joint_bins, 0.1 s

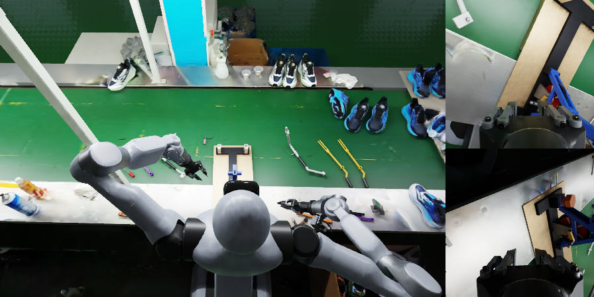R joints -147 23 83 128 -51 40 -10, 261 -235 108, 31 65 -69, 22 66 72, 33. L joints 93 50 -41 -115 160 33 -27, 362 155 195, -3 -44 -90, 46 -81 37, 35. Camera -192 33 1330, 54 2 -84, 3 -100 -1

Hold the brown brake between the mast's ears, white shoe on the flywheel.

123 132 136 133 143 125 107 90 133 118 129 139 122 133 125 96
